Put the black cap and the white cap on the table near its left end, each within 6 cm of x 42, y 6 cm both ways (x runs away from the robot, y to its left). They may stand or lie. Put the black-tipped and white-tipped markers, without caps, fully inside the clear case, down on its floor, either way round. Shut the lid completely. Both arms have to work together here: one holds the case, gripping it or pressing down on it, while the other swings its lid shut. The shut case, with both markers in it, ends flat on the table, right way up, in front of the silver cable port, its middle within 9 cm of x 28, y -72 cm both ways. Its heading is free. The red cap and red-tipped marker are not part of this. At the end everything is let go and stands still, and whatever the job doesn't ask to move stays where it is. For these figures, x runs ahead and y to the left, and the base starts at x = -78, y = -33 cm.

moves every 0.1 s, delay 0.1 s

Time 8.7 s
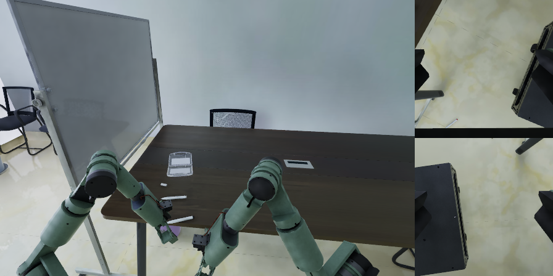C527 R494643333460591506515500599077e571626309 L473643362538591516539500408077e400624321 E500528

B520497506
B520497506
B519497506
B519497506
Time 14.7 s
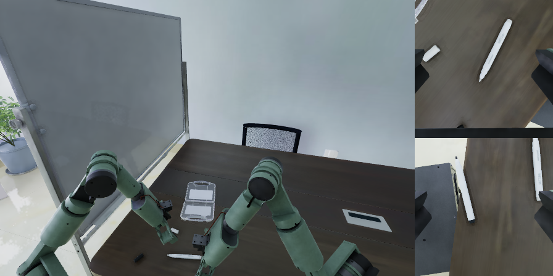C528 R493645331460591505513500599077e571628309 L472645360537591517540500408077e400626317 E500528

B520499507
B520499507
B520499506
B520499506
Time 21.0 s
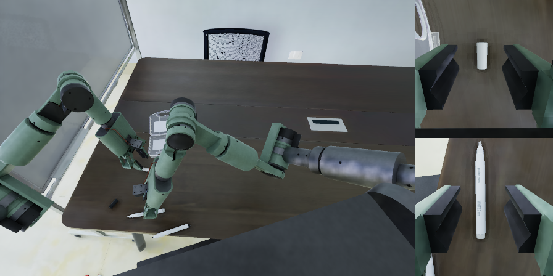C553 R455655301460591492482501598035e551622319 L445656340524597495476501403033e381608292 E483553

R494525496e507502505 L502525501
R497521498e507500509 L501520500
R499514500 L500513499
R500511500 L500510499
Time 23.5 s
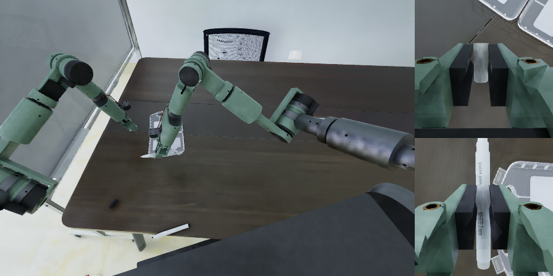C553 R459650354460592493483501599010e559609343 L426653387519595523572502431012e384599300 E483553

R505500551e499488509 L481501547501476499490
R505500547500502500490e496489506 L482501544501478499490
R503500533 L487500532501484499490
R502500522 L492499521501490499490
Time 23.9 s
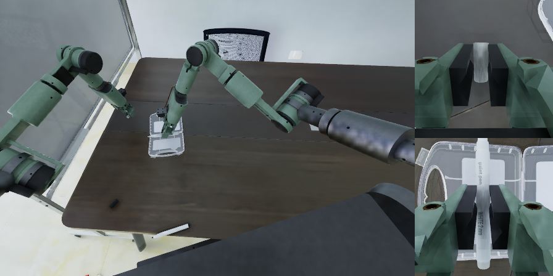C553 R462651373460591493485501599010e559604348 L418654404512595529591501458012e389591306 E483553

R501500510 L496499510501495500490
R500499503e497500498 L499498503
Re496501497
hold
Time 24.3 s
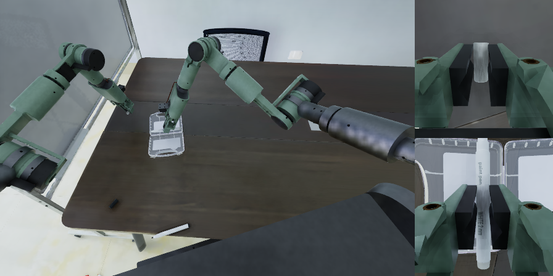C553 R462650377459591494486500599010e559602349 L417654407511595530593501462012e391589307 E483553

hold
hold
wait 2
R500508498
R500516497
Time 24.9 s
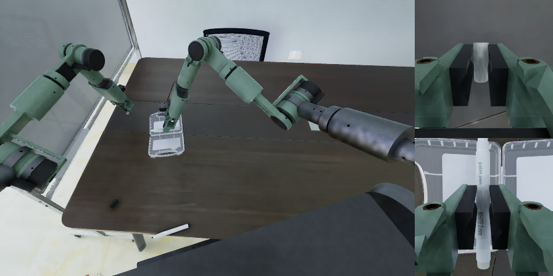C553 R462651377459591494486500599010e559604348 L417654407511595530593501462012e391589307 E483553

R501524497 L500509499
R500529497 L500518499
R500524497e497512487 L500523499
R500515499e496508488 L500525500
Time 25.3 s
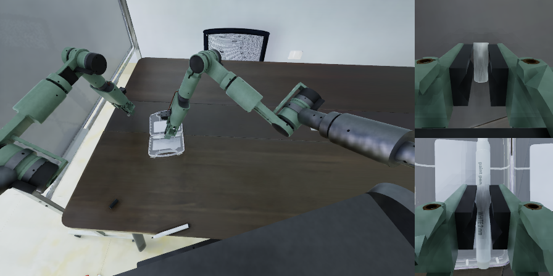C553 R462662375460592494485500599010e560607345 L417660407511594531593501462012e392591306 E483553

R501512499 L501519500
R500510499 L500512499
R500506500 L500506499
hold
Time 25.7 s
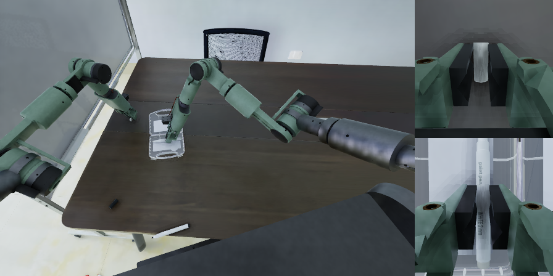C553 R462666375460591494485500599010e560610342 L417666407511594531593501462012e393592306 E483553

hold
hold
hold
R500499500500500500514 L500499500500500500514
R500498500500500500511 L500499500500500500514
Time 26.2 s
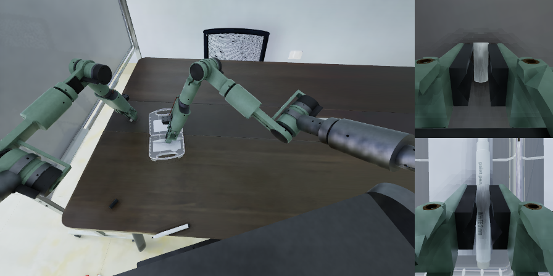C553 R462666375460591494485500599010e560610342 L417666407511594531593501462012e393592305 E483553

R500490500500500500510 L500491500500500500512
R500482500 L500483500
R500467499 L500468500499501500500
R500455498500498500500e488485505 L500456500
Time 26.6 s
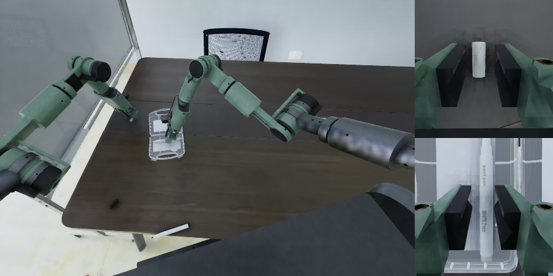C553 R462659374461592493485501599019e559609343 L418660406511595529592501461023e391592305 E483553

R504467477500497500518e492501493 L501465480499503500516
R507483454500497500518 L502479459499504501516
R510496444500497500513 L503494447499503501511
R510502443500497500500 L503503442499503500500
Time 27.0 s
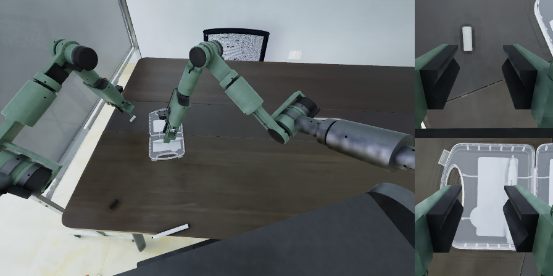C553 R465648360460591492482501598035e558612339 L420648393512595529590501457037e386597301 E483553

R510504442500496500500 L503505443499503500500
R511503443500497500500 L502507442498502501500
R511504443500497500500 L503505442498502501500
R510503442500497500500 L503505441498503501500
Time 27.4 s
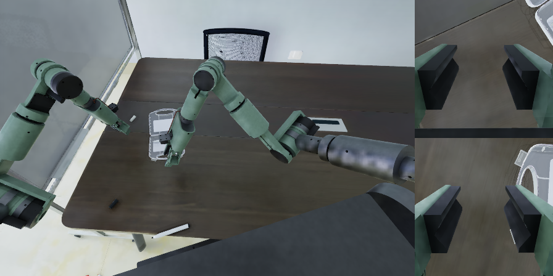C553 R469650335460591490477500597035e560621328 L421649368513596526589501454037e380611289 E483553

R511503442500497500500 L502505442499503501500
R511503442500497500500 L503505442499503500500
R510504443499497500500 L503505443498502500500
R510503443500497500500e503510482 L504504443499502501500
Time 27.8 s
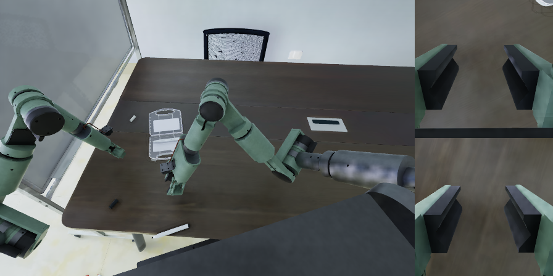C553 R473652310461591488473501596035e560628317 L422651343513596524587501450037e378622277 E483553

R510503447500497500500e502507487 L504504443499503501500
R509503451500497500500 L504504442498503500500
R507502464 L503504447498503500500
R505501476500498500500 L502505451
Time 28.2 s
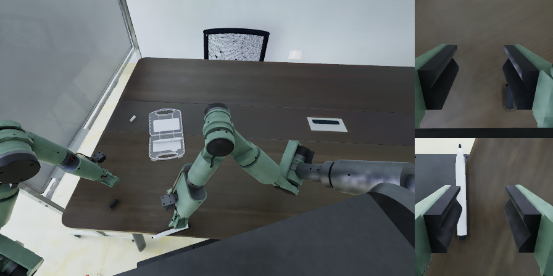C553 R477653289462591487470501595035e561631311 L423652319513597522584501446037e380629265 E483553

R502500489e500497509 L502502465e509512478
R500500497e500494517 L501502477499501500500e538517478
R500499501 L500501488
L503501495
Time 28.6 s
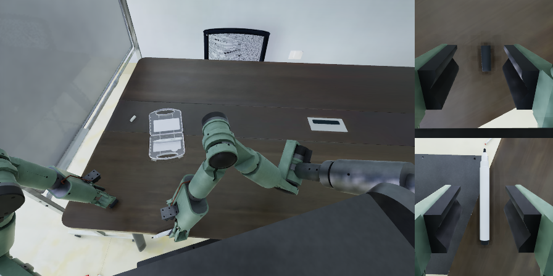C553 R477653286461591487469501595035e561631311 L424654308513597520583500445037e387635257 E483553

hold
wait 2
R501506500 L500505501
R501512501 L500512501500499500500
R502520501 L499521501500498500500
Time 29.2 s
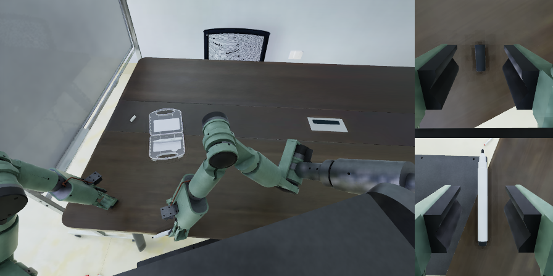C553 R477655287461591487469501595035e563632312 L424656308514597521584500446037e388636253 E483553

R502525501e519505506 L499526501
R502520501e514502509 L500521500
R501514501 L500515499
R500511500 L499511499
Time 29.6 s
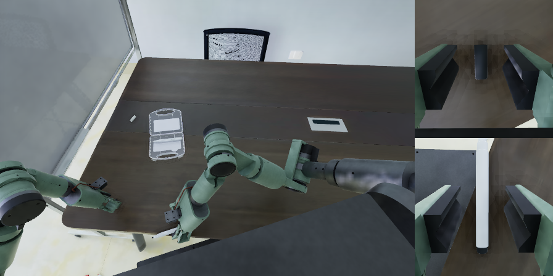C553 R477663287461591487469500595035e569633313 L425664309513597521585500447037e385638246 E483553

R500509500 L499509499
R500504500500500500470 L500505500500499501469
R500501500500500500470e500497508 L500501500500499501469
R500500500500500500480e500496509 L500500500500500500480
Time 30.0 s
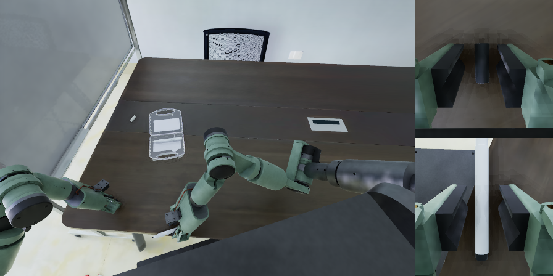C553 R477666287461591487469501595010e570634313 L424667309512597521585501447012e384638244 E483553

hold
hold
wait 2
R500491500 L500491500
R500483500 L500483500
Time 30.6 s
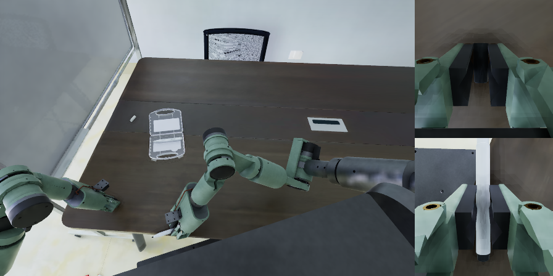C553 R478666287462592487469501595010e569632315 L423666308512597521585501448012e385637247 E483553

R498471511500501500490 L501470510
R496461521500502500490 L501461520500499500490
R492466536500503500490 L502464537501498500490
R490476547500503500490e492477534 L502472548501497500490
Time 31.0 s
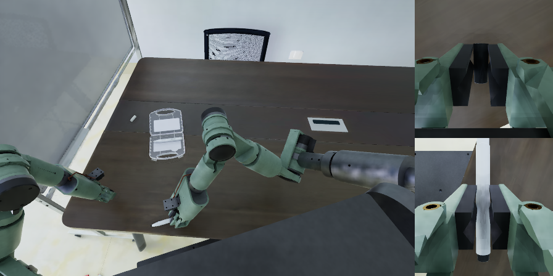C553 R475651298462591488472501596010e564626323 L424652319511597521586501450012e388632263 E483553

R490488553500503500490e502481534 L502486554501497499490e493476541
R490497557501503500490 L502498558501497500490e487477533
R490500557500504500490 L501502558
R490501557500504500490 L501503557500498500490
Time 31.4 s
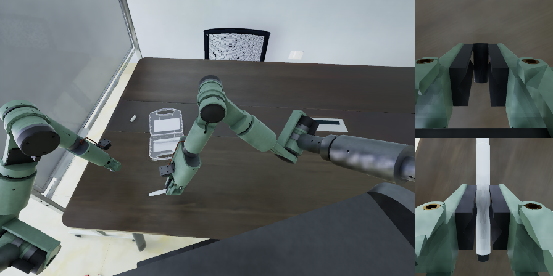C553 R472649319461592489476501597010e564620333 L425651341511597522588501453012e387623277 E483553

R490501558500504500490 L502502558500497500490
R490501557500503500490 L501503558500497500490
R490501557500503500490e497488511 L501502558500497500490
R490501558500504500490e493487509 L501502557500497500490
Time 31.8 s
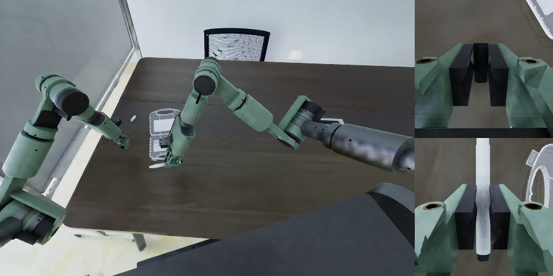C553 R468650344461592491480501598010e564614341 L425653365509597522590501457012e389613290 E483553

R490500552500504500490 L502501558501497500490e504465531
R491499548500503500490 L502501558e507461531
R494500536 L501501555500498500490
R496499524500502500490 L502500549500497500490
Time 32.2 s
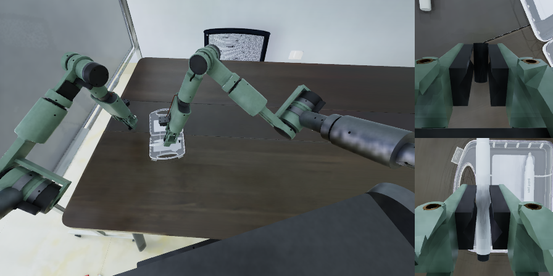C553 R464651364461592493484501599010e562609345 L425655390509597522592501460012e393598302 E483553

R498499511e493500496 L502499536
R499499502e494504492 L502499524
L502497513
L501498503
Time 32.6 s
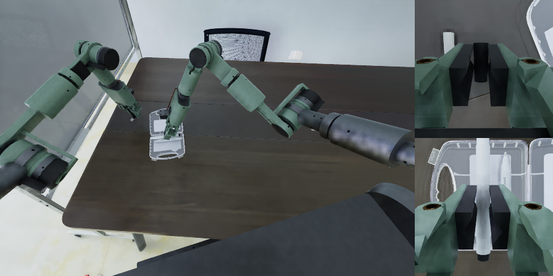C553 R464650368460592494486501599010e560607345 L426655401508597523592501462012e398588308 E483553

hold
hold
R500507501
R500515501
R501523500 L500509500
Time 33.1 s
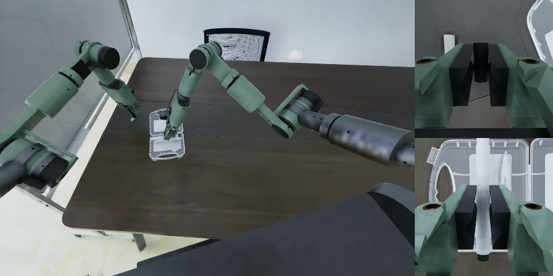C553 R464654368460591494486501599010e561609344 L426655401508597523592501462012e399588308 E483553

R501528500 L500517499
R501522500e501512488 L500523499
R500514499e498509489 L499526500
R500511499 L499519499
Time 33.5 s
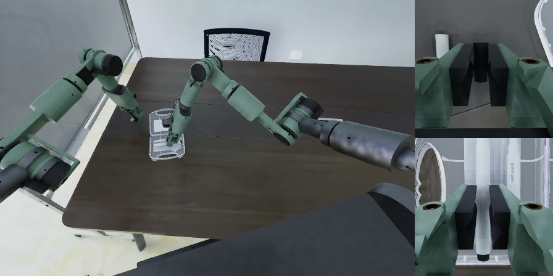C553 R464663368461592494485500599010e562612341 L426663401509597523592501461012e400589307 E483553

R500510500 L500512499
R500505500 L500507500
Le495499500
Le495498500
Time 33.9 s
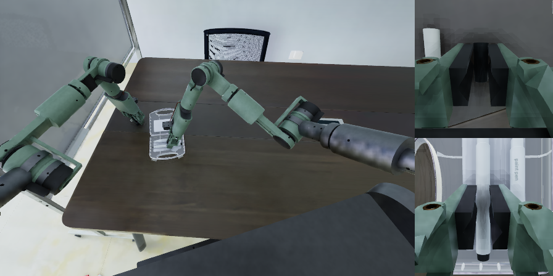C553 R464665368460592494486501599010e562614340 L427667401509597523592501461012e400591307 E483553

hold
hold
hold
hold
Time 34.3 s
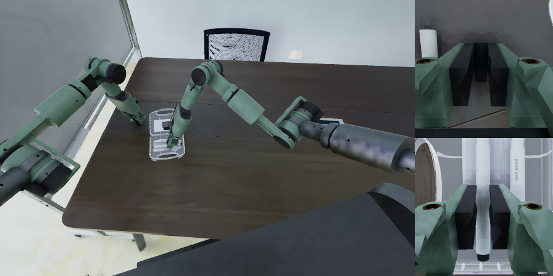C553 R464665368460592494486501599010e562614340 L427667401509597523592501461012e399590307 E483553

hold
R500499500500500500514 L500499500500499500514
R500498500500500500511 L500498500500499500514
R500490500500500500510 L500491500500500500512
R500482500 L500483500
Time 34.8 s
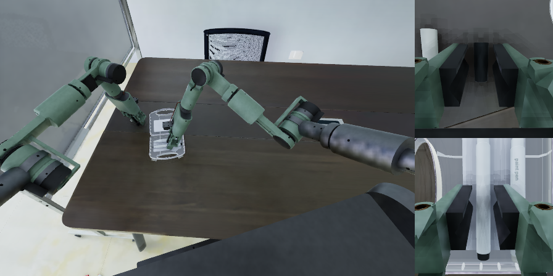C553 R465664368461592493486501599019e562613340 L426666400508597523592501461023e398591307 E483553

R499473501494510503500 L500469500504496499500
R499467501489519506500 L500458501508493499500
R501470507487522508533e501506492 L506466484513489499500
R503477514485524508533e502508490 L514479466516485498500e478552463
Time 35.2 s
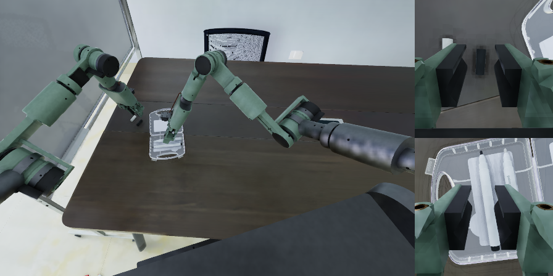C553 R463651368451587491508514599028e562613340 L428649400507593536596504473023e394597302 E483553

R506489524484525508523 L517498454515486499500e487554456
R508497534485525508506 L521507449514487499500
R509500537485525508500 L520510448514487498500
R509500537484525508500 L520510448514487499500
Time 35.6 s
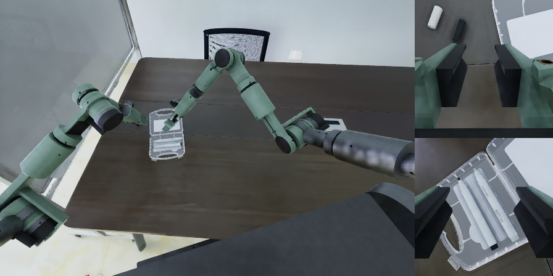C553 R466648381438578493541539583050e565617337 L436649379499582557600504496023e391618283 E483553

R510501537484526508500 L519508452513488499500
R510500538485525508500 L518508456512489499500e509524460
R509501535486523507500 L514507467508492499500e503513476
R508501533487522506500 L509505478505496500500
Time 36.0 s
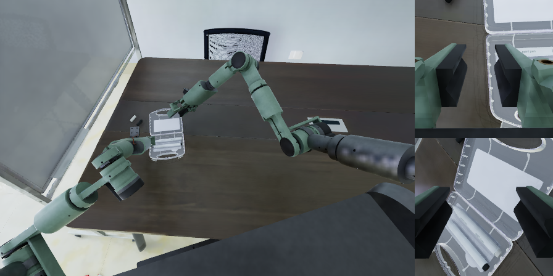C553 R470648397428569501560562550050e568619336 L444652361491571570599501512023e395630267 E483553

R506501523490516505500 L503502490502498500500
R504500515494510503500 L501501497
R502500508497505502500 L500500500e494496507
Le494496507
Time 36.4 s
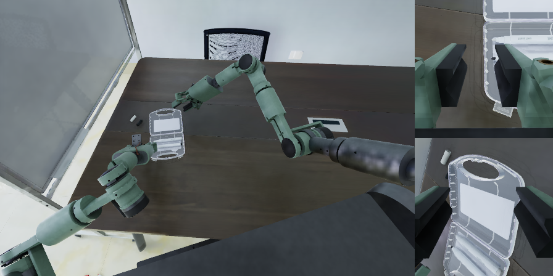C553 R472649405425566508565569532051e569620335 L446653358490570571599500514023e396632264 E483553

hold
hold
hold
hold
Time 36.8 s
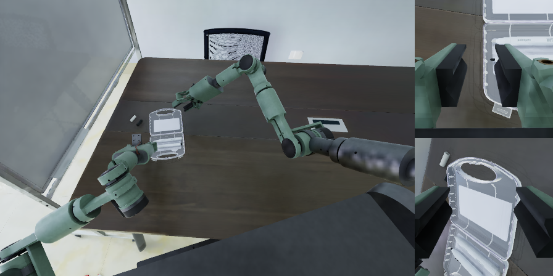C553 R473649405425566507565569532051e569620335 L445652359489570571599501514023e395631265 E483553

R501507502 L501508502
R501515503 L502517503
R501523502 L501520502
R501528500 L501521500
R501520499 L500516500e491498501
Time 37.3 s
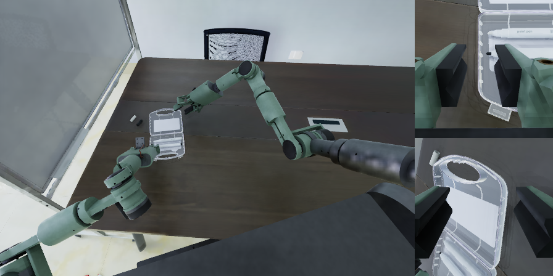C553 R473658406425566508565569532051e570621334 L446660360490569571599500514023e393632264 E483553

R500513499 L500512500e490497504
R500506500 L499506501500500500477
L500501500500500500477
L500500500500500500488
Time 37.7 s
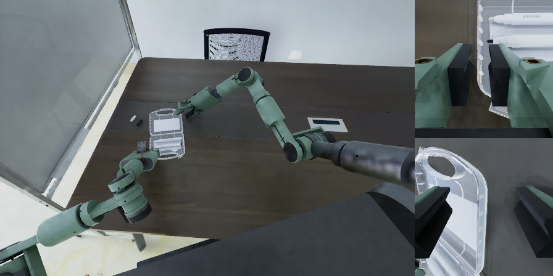C553 R473661406425566508565569532051e571622333 L446663359490570571599500514002e391631264 E483553

hold
hold
hold
R494497499501499499475
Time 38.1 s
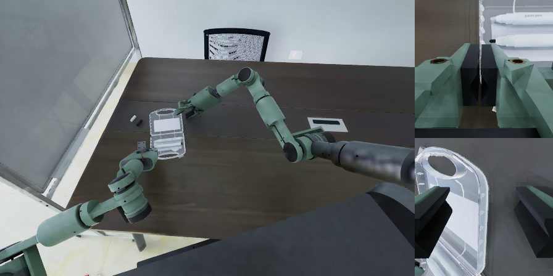C553 R473661406425566508565569532051e570622333 L446663359490570571599500514002e391631264 E483553

R488494498502498499475
R490491496507493500482
R494489495513489499500
R498486491519483498500 Le495496506
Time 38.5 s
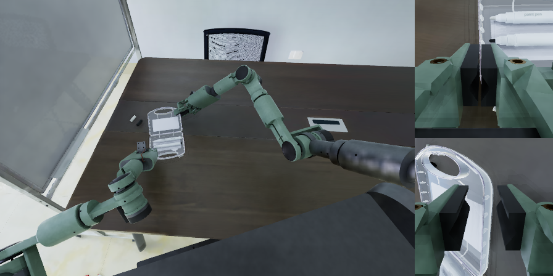C553 R470658406426566508562564545024e570621333 L446664359489570571599500515002e391631264 E483553

R501483488524478498500 Le494495507
R502483485525477498500
R502485482526477497500
R503486480526477497500
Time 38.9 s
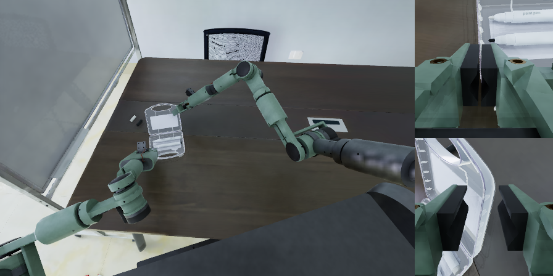C553 R470651399425566507540536584025e574623333 L446664359490570571599500514002e390630266 E483553

R504488478526477498500
R505491474526477498500
R506495470525477497500 Le495496506
R506500469526477497508 Le494495507
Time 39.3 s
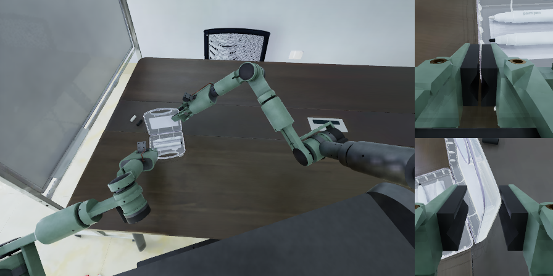C553 R471646387425566507506496600025e581626331 L446664359490570571599500514002e390630266 E483553

R505505468526477498508
R505511469525478498518
R505515471525478497514
R505515478521482497510
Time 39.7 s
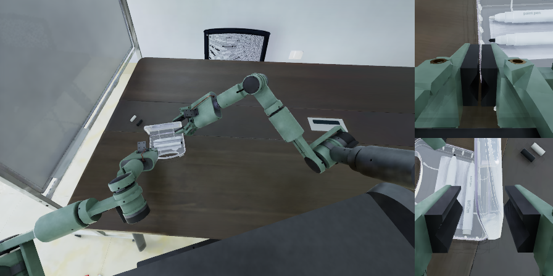C553 R473650374425566507471458586041e590630328 L446664359490570571599500514002e389629267 E483553

R503512485516486498500
R502509492510491499500 L500499500500500500514
R502505496506494500500 L500499500500500500511
R501504497506495500500 L500495495500500500509e497497505
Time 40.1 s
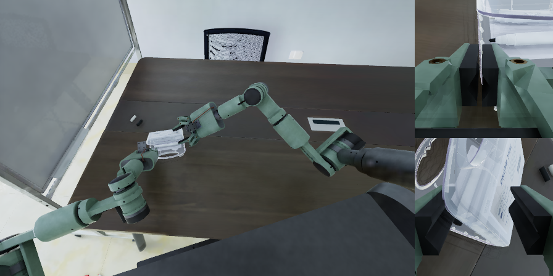C553 R473654370425566507457444571043e596631326 L446664359490570571599500514011e388629267 E483553

R501505497505496499500 L501491491e497497504
R501504497505496499500 L496490487
R502503497505495499500 L490490482
R504505497506494499500 L483490480
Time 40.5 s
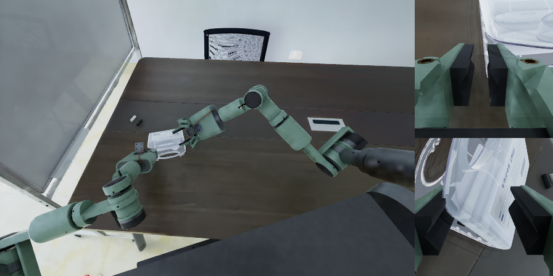C553 R474656368426567507452439563043e598631326 L444659354490570571599500514011e386629267 E483553

R506506498507494500500 L479489479498500500500
R511505499506495500500 L476487479497499500500
R514504500504497499500 L475486479497499499500
R512492501498502498500 L481489484
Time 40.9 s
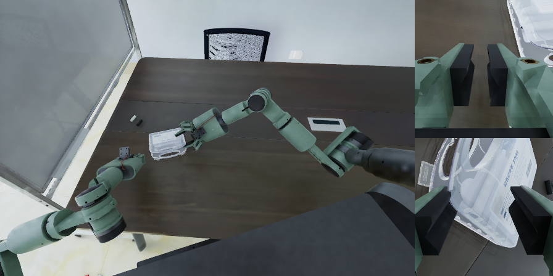C553 R478658368426567507447435554043e601631327 L434654345490572569599500515011e380630263 E483553

R509480502493506496500 L487493490499500500500e497504489
R488481501488511493500 L494496495e502505491
R470485499484516491505 L498499499
R455491498484516492505
